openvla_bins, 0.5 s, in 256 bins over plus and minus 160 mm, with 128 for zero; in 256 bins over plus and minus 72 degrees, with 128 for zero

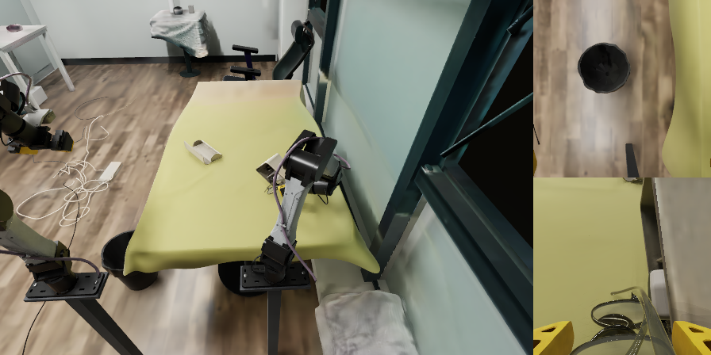R 68 24 1080, -80 -6 60, 51 -59 63, 52. L -652 -85 852, -1 35 94, 100 -5 3, 94. Camera 815, 0 -75 -66

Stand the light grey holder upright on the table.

131 136 131 123 132 124 243 128 128 128 128 128 128 255
